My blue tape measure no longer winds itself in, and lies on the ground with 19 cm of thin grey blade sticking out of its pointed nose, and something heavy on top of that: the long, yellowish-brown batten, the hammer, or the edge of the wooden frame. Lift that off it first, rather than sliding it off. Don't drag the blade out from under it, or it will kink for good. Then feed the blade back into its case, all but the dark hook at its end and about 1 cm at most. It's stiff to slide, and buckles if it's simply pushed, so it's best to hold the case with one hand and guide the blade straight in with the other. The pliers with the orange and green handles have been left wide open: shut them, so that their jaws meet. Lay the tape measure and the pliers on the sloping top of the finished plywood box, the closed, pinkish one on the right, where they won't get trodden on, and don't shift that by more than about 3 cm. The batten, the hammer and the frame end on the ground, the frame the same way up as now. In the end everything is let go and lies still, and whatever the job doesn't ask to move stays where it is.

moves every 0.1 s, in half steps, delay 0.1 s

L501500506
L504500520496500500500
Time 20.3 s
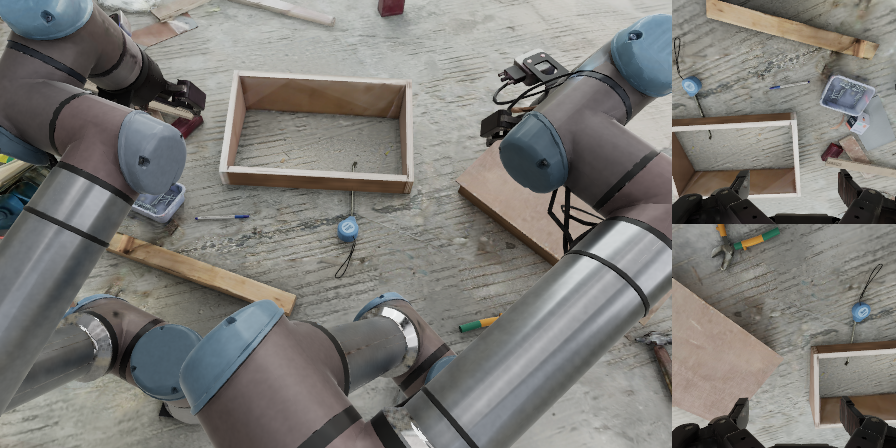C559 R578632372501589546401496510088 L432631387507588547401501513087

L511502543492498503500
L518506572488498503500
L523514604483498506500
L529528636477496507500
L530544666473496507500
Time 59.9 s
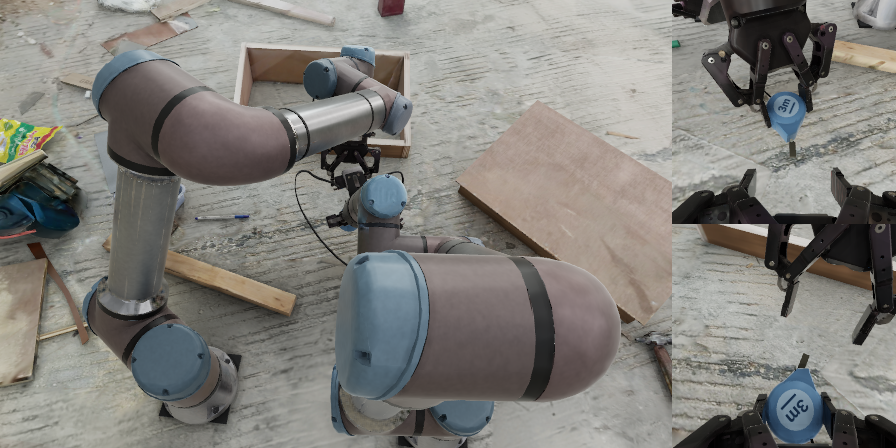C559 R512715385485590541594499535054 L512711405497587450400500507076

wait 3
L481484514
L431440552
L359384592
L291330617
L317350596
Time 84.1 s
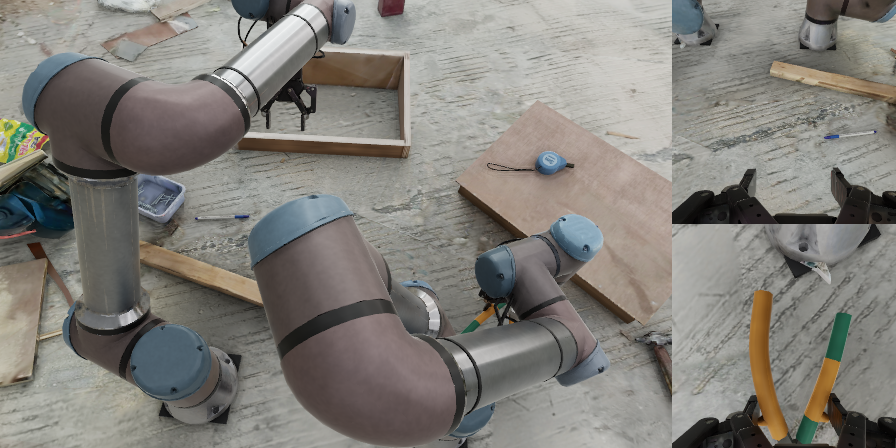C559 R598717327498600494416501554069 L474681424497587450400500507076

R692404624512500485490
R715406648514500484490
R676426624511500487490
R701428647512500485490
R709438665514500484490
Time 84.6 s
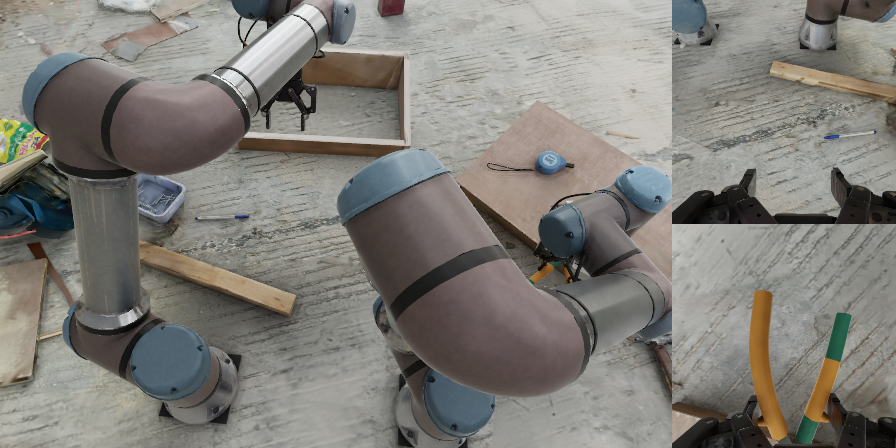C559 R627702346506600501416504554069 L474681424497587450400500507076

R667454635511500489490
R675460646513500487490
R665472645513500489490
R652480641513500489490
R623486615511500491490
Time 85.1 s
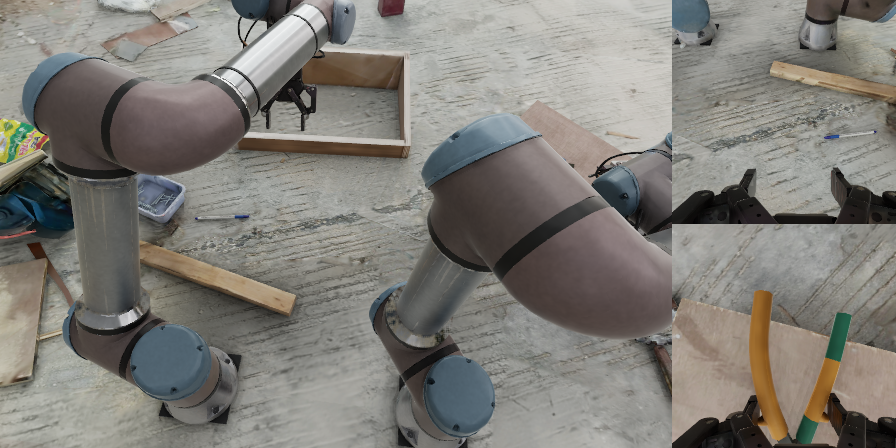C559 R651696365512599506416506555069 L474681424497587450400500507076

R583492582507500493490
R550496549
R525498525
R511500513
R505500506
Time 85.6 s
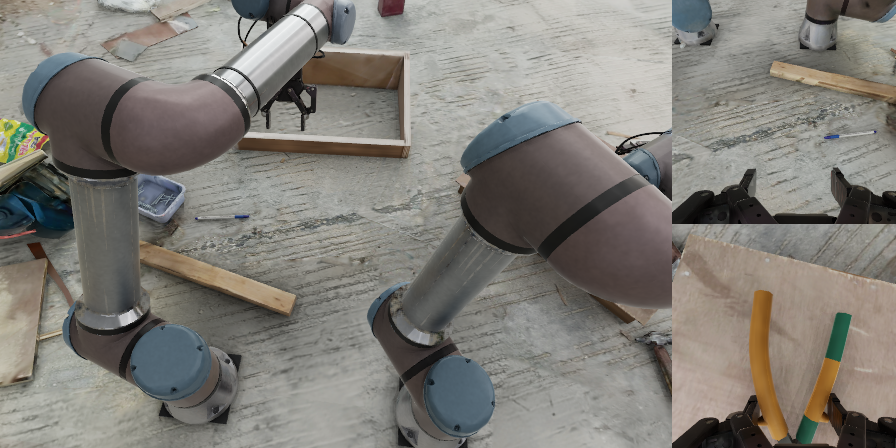C559 R666694379515598511417507555069 L474681424497587450400500507076

hold
hold
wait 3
R500508500
R502518502
R504522504
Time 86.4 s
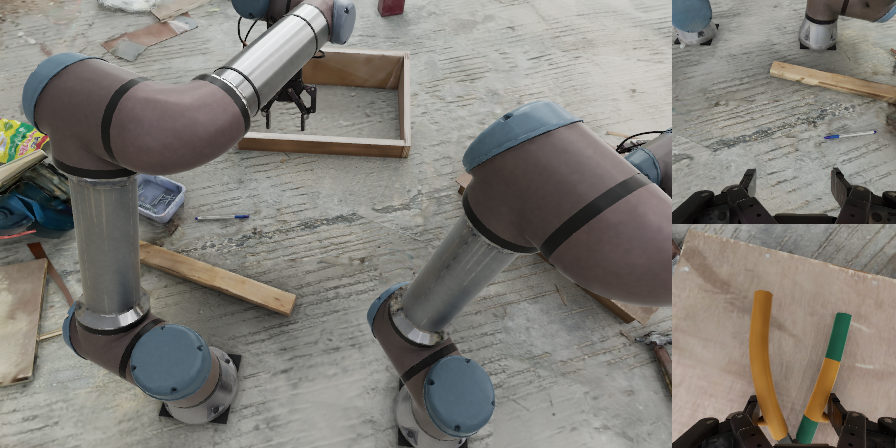C559 R667694380516598511417507555069 L474681424497587450400500507076

R504526504
R504526504
R504524504
R502518502
R502514502
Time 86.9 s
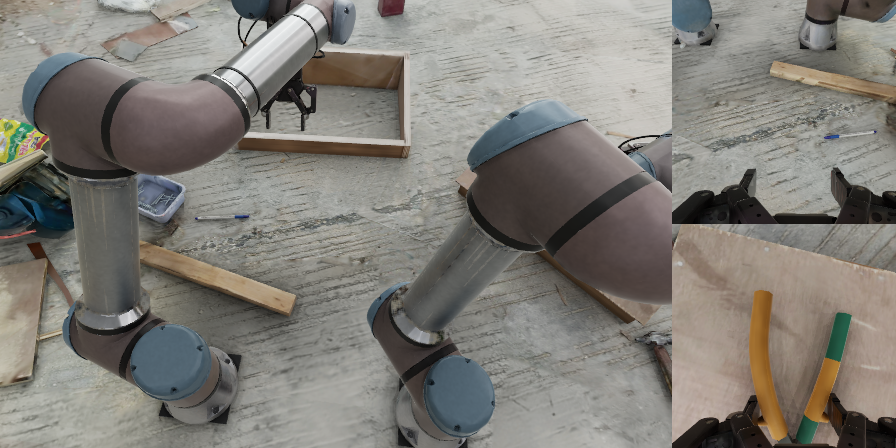C559 R667697380516598511417507555069 L474681424497587450400500507076

R500510502500500500519
R500506500500500500519
R500504500500500500519
R500502500500500502519
R498494498500500502518
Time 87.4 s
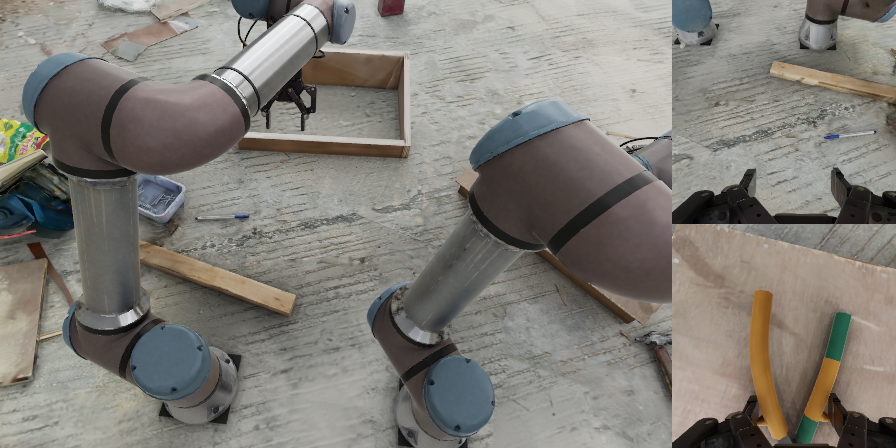C559 R668698381516598511417507555077 L474681424497587450400500507076

R496486496
R495478494
R495468494
R495462494
R493460493
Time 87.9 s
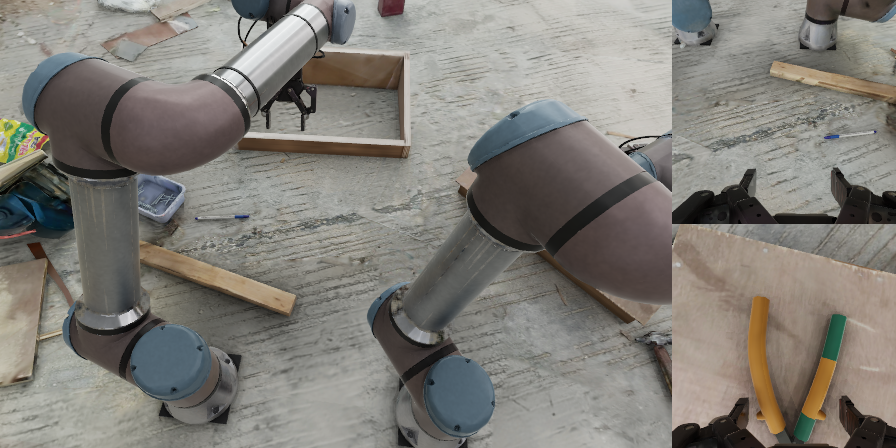C559 R667697380515598511417507555087 L474681424497587450400500507076

R493460493
R493460493
R495462492
R495464494
R498472496
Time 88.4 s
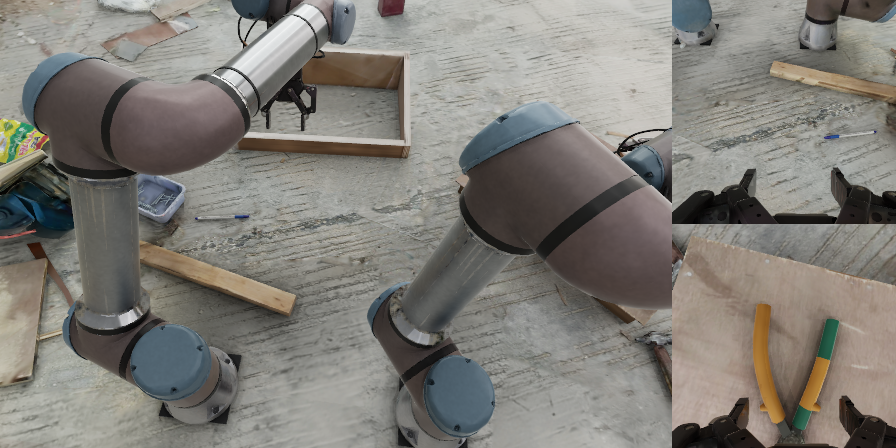C559 R666692379515598511417507555087 L474681424497587450400500507076

R498480498
R500486498
R500492498
R500494500
hold
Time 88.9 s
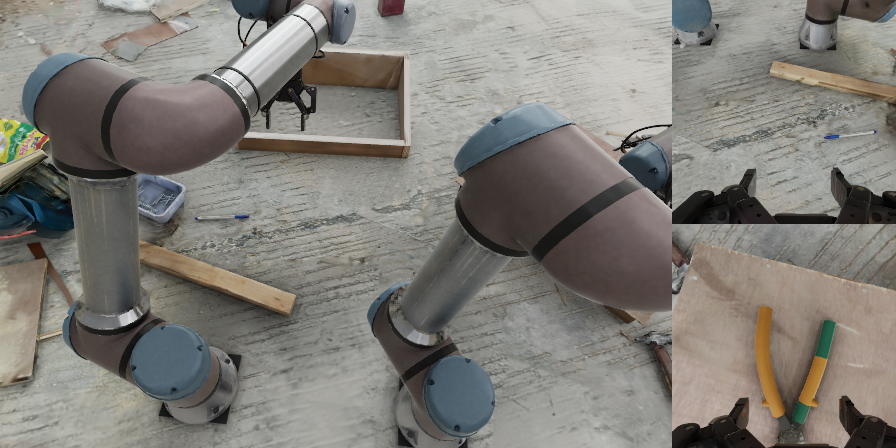C559 R665689379515598511417507555087 L474681424497587450400500507076

hold
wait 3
R482484502
R438440503
R375384499
R320342489
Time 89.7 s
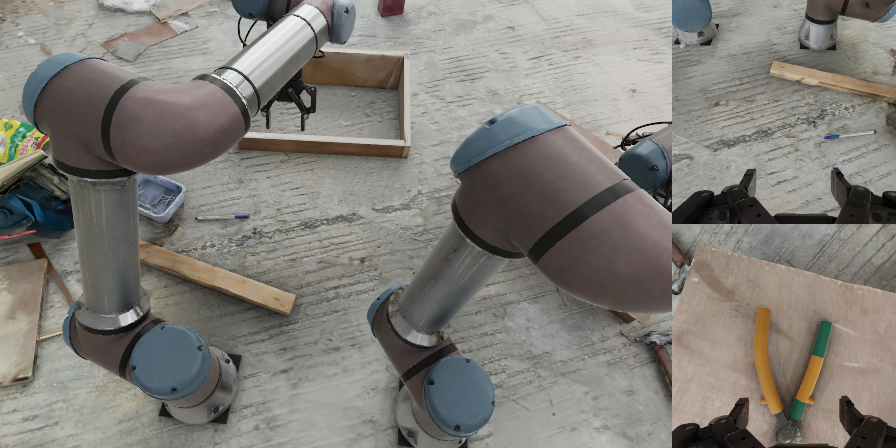C559 R665687379515598511417507555087 L474681424497587450400500507076

R342366487
R331366478
R359396475
R395426479
R432454485
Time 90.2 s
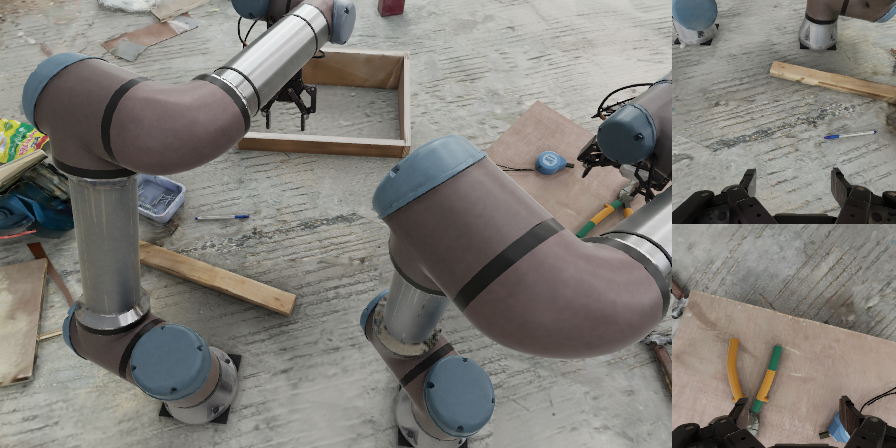C559 R642667378515598512417507555087 L474681424497587450400500507076

R461476490
R479490494
R490498497
R496500496
hold
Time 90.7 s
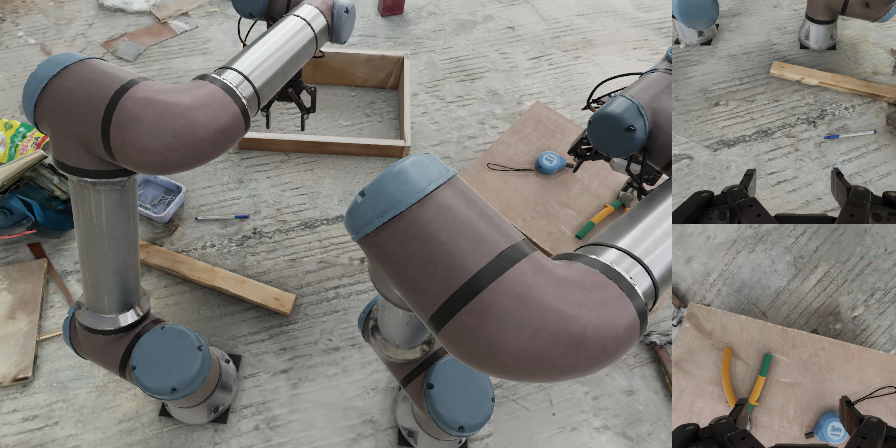C559 R633661376515598512417507555087 L474681424497587450400500507076

hold
hold
hold
hold
hold
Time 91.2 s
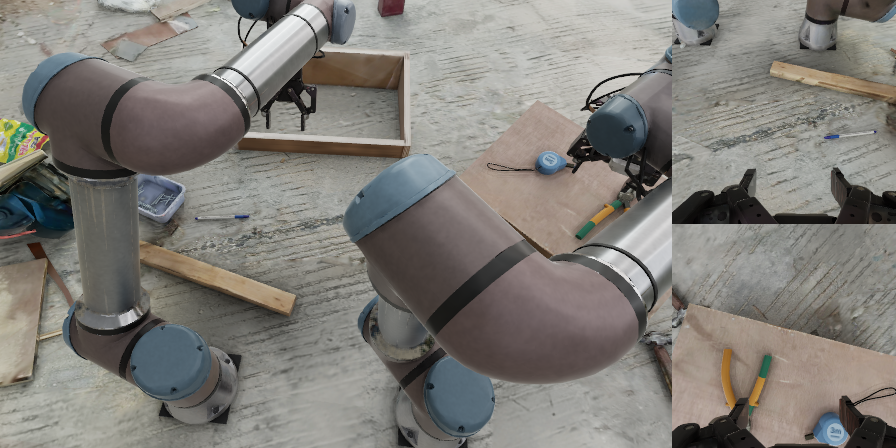C559 R633661376515598511417507555087 L474681424497587450400500507076

hold
hold
hold
hold
hold
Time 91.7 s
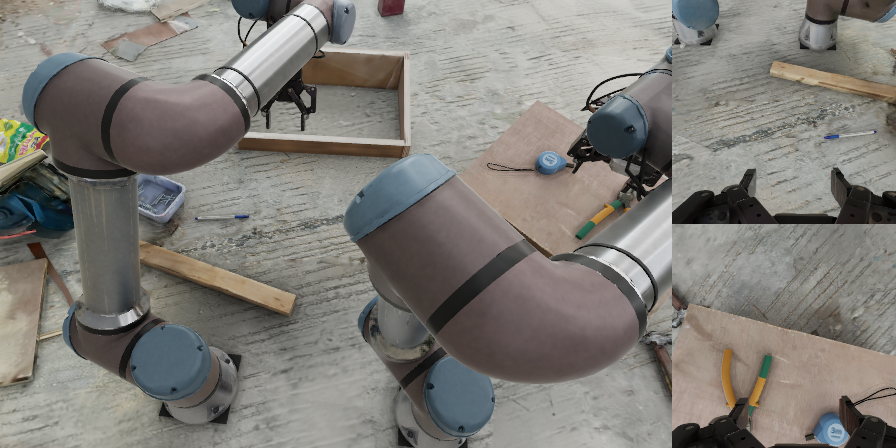C559 R633661376515598511417507555087 L474681424497587450400500507076

hold
hold
hold
hold
hold
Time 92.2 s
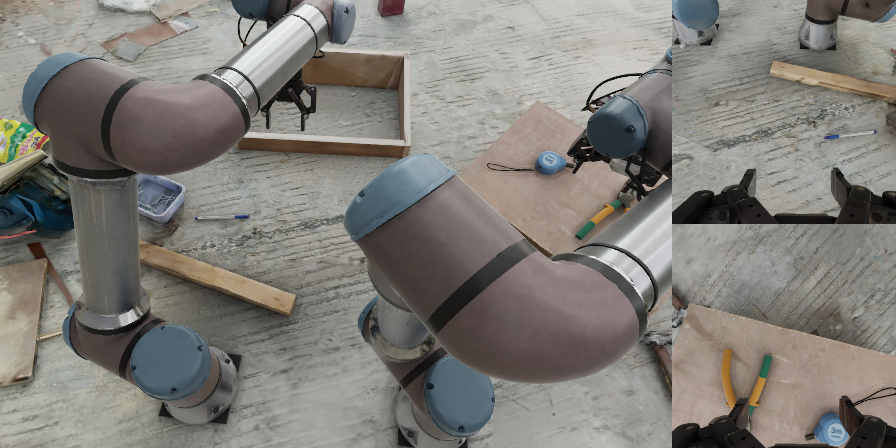C559 R633661376515598511417507555087 L474681424497587450400500507076

done
